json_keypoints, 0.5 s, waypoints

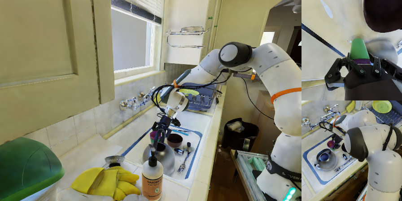R 561 -254 79, 35 52 -78, -82 57 1, 73. Camera 416 559 636, 21 -92 -33, -97 -24 3
{"arm": {"points": [518.8, -316.4, 172.1, 599.1, -280.7, 78.0, 522.6, -227.2, 79.3]}}

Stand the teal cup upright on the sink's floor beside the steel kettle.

{"arm": {"points": [520.1, -317.9, 161.7, 584.3, -271.9, 67.5, 540.9, -241.6, 67.6]}}
